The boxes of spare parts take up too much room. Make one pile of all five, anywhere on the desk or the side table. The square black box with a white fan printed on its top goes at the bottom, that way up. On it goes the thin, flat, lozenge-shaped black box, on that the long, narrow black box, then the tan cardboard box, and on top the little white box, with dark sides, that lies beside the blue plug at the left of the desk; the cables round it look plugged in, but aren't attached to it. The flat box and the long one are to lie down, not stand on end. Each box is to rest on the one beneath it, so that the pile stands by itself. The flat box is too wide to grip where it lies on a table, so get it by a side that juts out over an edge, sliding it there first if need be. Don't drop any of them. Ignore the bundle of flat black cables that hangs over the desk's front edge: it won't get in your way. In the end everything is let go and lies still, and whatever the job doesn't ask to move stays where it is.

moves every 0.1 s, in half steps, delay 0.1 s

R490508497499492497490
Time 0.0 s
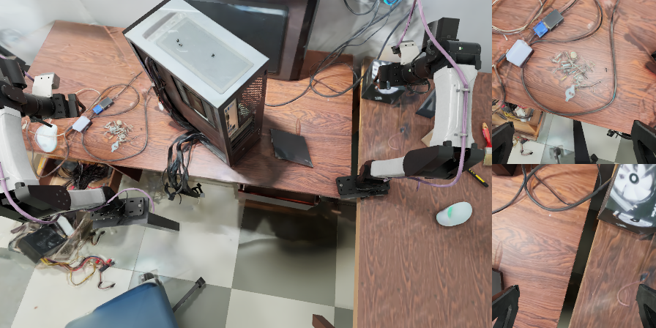C571 R616669381496590543599499510090 L358669356497590543599498511090

R484514493497484495490
R461532483495462490495
R441544474494442485500
R427552466494426481500
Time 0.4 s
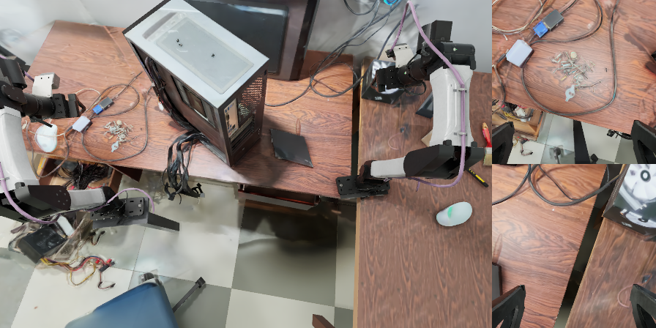C571 R612673380494592540598498520080 L358669356497590543599498511090

R423552464496420480500
R423552466497416478500
R423556466497414478500
R425556467497414478500
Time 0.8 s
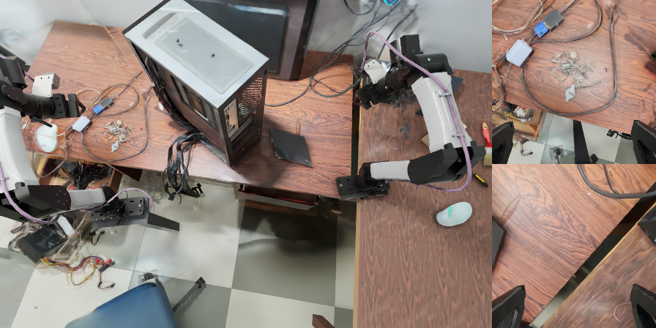C571 R599683374487594530581492558080 L358669356497590543599498511090

R426558468497416478500
R428556468497416478500
R428560468494416479500
R428566468493416477500
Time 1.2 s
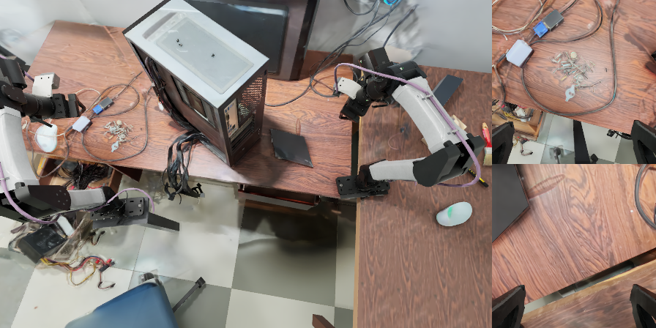C571 R586692369485597521547488587080 L358669356497590543599498511090

R428568468491416476500
R428568468491416476500
R430566469490416478500
R433566466490416478500
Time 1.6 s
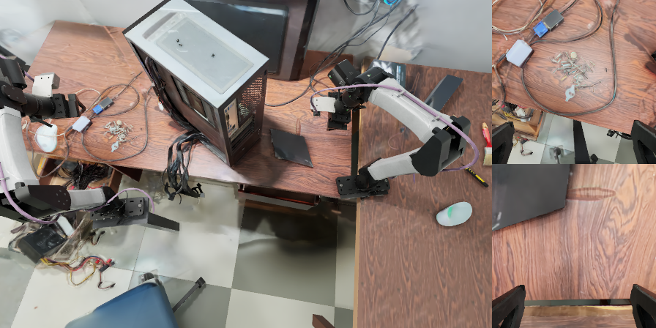C571 R573703364489599510504490599080 L358669356497590543599498511090

R436564464490418478500
R445556467492428480500
R454546472493436483500
R470528484495454488500
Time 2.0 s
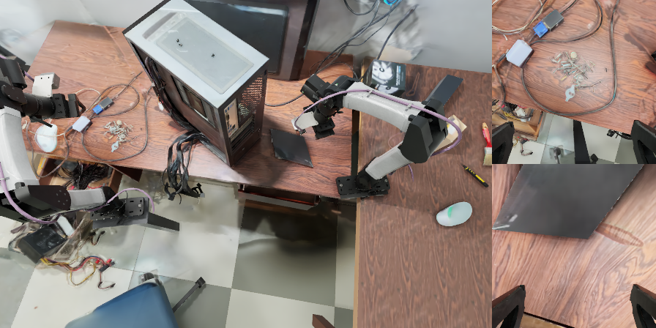C571 R561713359496600502464497593080 L358669356497590543599498511090

R480516489497466491500
R490502497500480494500
R496496499499488496500
R501494498499492497500
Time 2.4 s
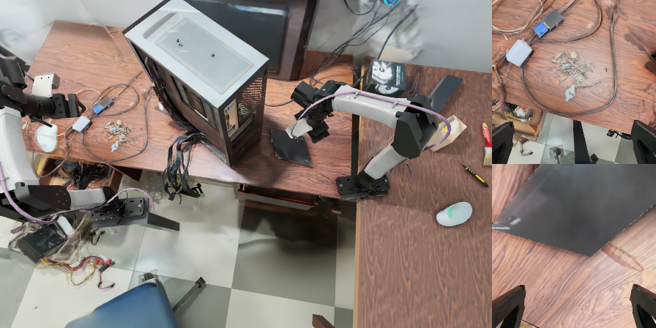C571 R558717357499600500450499587080 L358669356497590543599498511090

R501494496499494497500
R501494496497496497500
R504494495497496495500
R504494495497496495500
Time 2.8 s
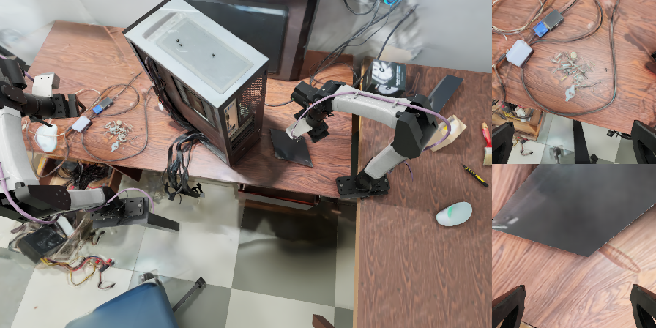C571 R557717358498600501449498586080 L358669356497590543599498511090

R507498492497498495500
R507500492
R506502494
R503502497
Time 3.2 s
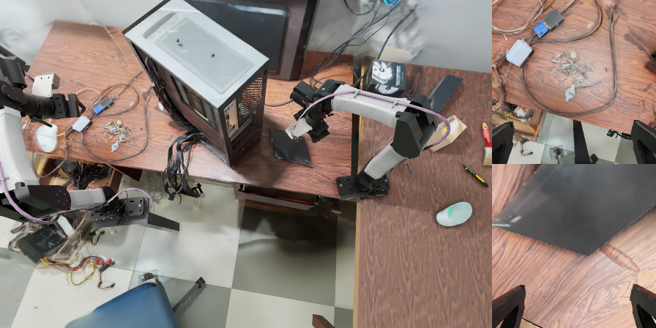C571 R558716357500600500447500585080 L358669356497590543599498511090

hold
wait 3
R506516508
R512530514
R526570530
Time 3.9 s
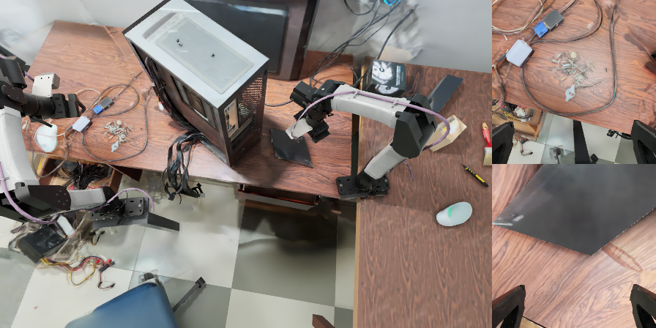C571 R558717357501600500447500585080 L358669356497590543599498511090

R539604540500498500500
R531610535
R510596528504496506500
R489568522508494509500
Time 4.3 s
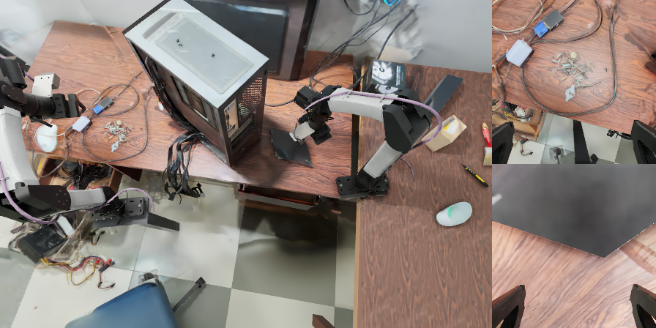C571 R565731360504600496449506586080 L358669356497590543599498511090

R484550518508496509500
R479534506506498508500
R478524495504498506500
R478516482
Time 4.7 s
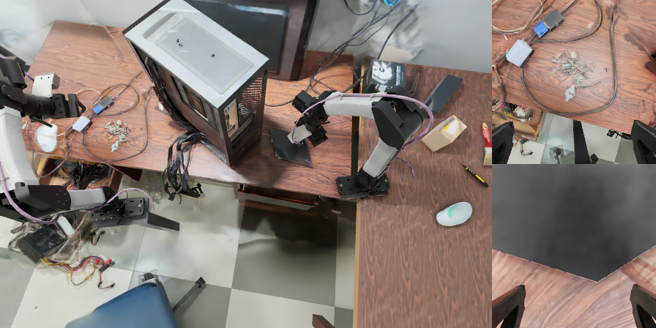C571 R563738362502600499447502584080 L358669356497590543599498511090

R480512477
R485510468499510502500
R490510461499518502500
R491508455499526502500
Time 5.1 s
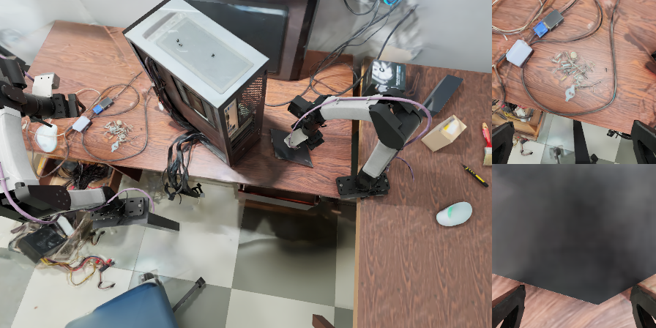C571 R559739359501600500445501584080 L358669356497590543599498511090

R494504448499528502500
R490500440499530504500
R487498437499532504500
R482496438498536506500
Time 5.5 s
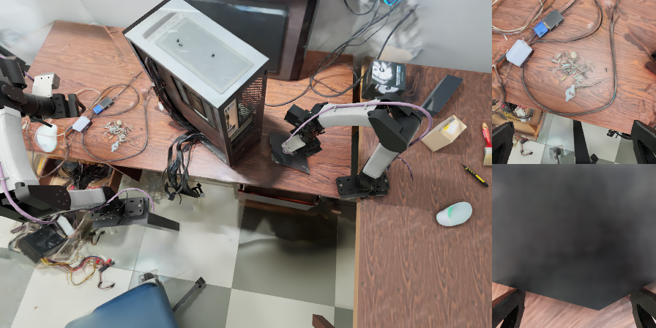C571 R558740351503600501454501589080 L358669356497590543599498511090

R480496439498538506500
R478496438498538506500
R476496439498540506500
R474496439498540506500
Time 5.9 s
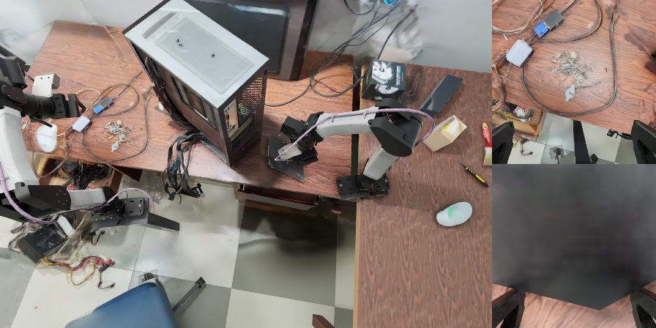C571 R554740342504600501466500594080 L358669356497590543599498511090

R473496441498540508500
R471496442498540508500
R468496443498540508500
R461496445498540508500
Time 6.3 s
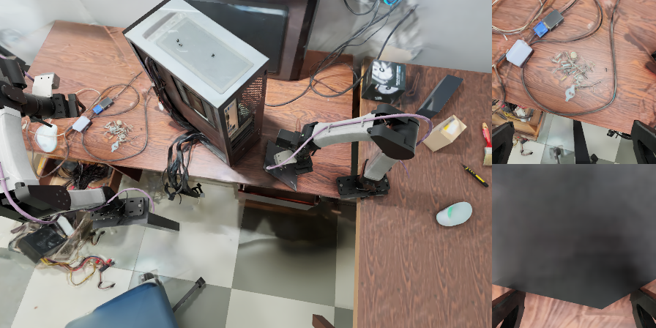C571 R550740334504600502480499598080 L358669356497590543599498511090

R456496448496540507500
R451496450496540507500
R450498452496540507500
R454498460496536507500
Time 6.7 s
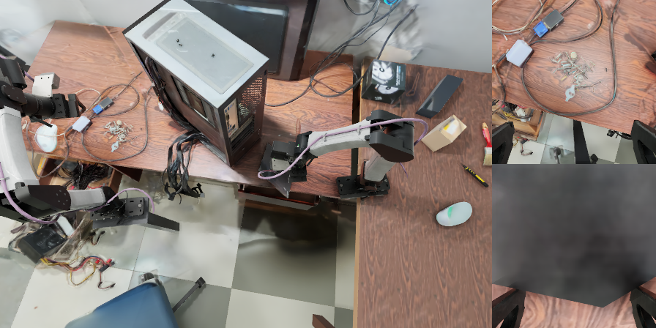C571 R545740326504600503495497600080 L358669356497590543599498511090

R457498465496532507500
R466498474496526505500
R471498480496520505500
R478498489496514507500
